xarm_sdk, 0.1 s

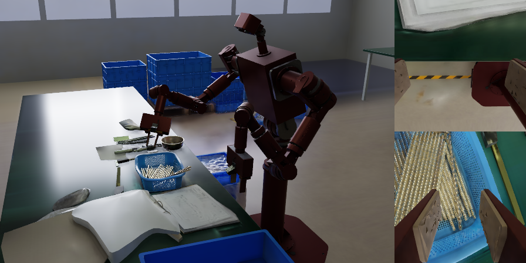R 576 -58 143, 38 49 -78, 90 -41 17, 29. L 342 412 118, 1 -3 -100, 1 -100 3, 74. Camera 969 1680 853, -32 -88 -34, -94 34 0
right.set_servo_cartesian([575.8, -58.5, 143.0, 167.6, -36.5, 72.9])
right.set_gripper_position(338)
left.set_servo_cartesian([342.1, 411.8, 118.5, 178.5, -0.7, 0.7])
left.set_gripper_position(848)

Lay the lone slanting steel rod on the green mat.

right.set_servo_cartesian([584.3, -35.1, 141.5, 166.7, -37.3, 76.5])
right.set_gripper_position(330)
left.set_servo_cartesian([342.0, 411.8, 118.4, 178.5, -0.7, 0.7])
